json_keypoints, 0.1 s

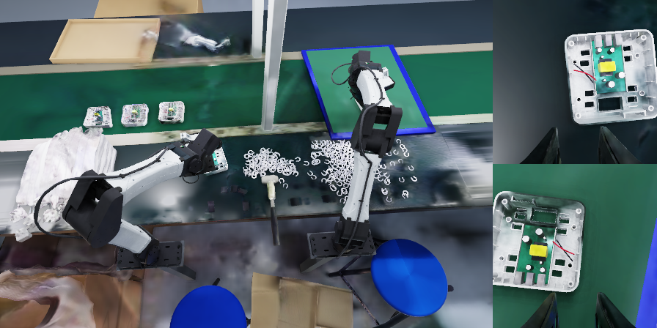R 509 -508 98, 14 -57 -81, -95 -31 6, 27. L 282 144 95, 45 4 -89, 19 -98 4, 28. Camera -162 0 928, 46 -2 -89, -6 -100 -1
{"right": {"points": [492.9, -438.9, 195.2, 531.7, -500.3, 96.8, 486.7, -514.9, 99.6]}, "left": {"points": [227.6, 138.5, 201.9, 286.0, 120.5, 95.9, 277.2, 167.2, 93.8]}}

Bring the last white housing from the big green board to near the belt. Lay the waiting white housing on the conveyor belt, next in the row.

{"right": {"points": [496.5, -458.0, 187.8, 538.0, -523.1, 92.8, 491.8, -536.0, 93.6]}, "left": {"points": [244.7, 142.1, 187.6, 304.9, 124.6, 82.5, 294.6, 171.5, 79.8]}}
